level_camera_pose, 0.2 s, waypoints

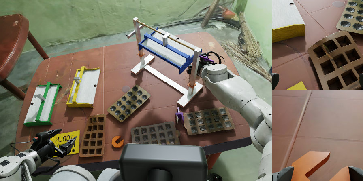R 202 807 682, -18 54 82, 98 0 21, 54. L -401 725 290, 36 59 72, 90 -1 -44, 82. Camera 851, -12 82 56, 99 14 0
R551702421482554582598500521054 L400681323536559572590499456082

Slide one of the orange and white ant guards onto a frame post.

R552700420482555582598500521014
